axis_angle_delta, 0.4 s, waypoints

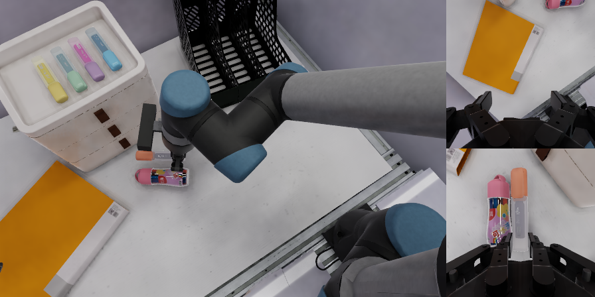R 409 -30 86, 10 15 -98, 83 -56 0, 22. L 330 307 324, -2 1 -100, -65 -76 0, 85. Camera 152 7 744, 30 -20 -93, -53 -85 1

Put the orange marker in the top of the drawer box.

right position: -0.7 7.7 11.9; rotation: -0.05 0.05 -1.00 19.2; gripper: 0.0
